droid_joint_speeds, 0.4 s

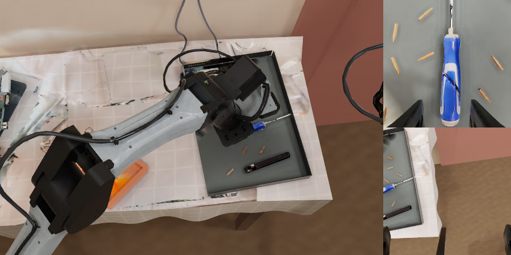R joints -13 77 97 -83 -7 -11, 276 -357 298, 47 1 -88, -1 -100 -1, 98. L joints -51 134 115 -48 6 16, 333 -121 53, 15 -36 -92, -92 -38 0, 41. Camera 4 -4 859, 38 -2 -93, -1 -100 2

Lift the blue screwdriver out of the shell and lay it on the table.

[0.00, 0.00, 0.00, 0.00, 0.00, 0.00, 0.00, 0.00, 0.00, 0.00, 0.00, 0.00, 0.00, 0.59]
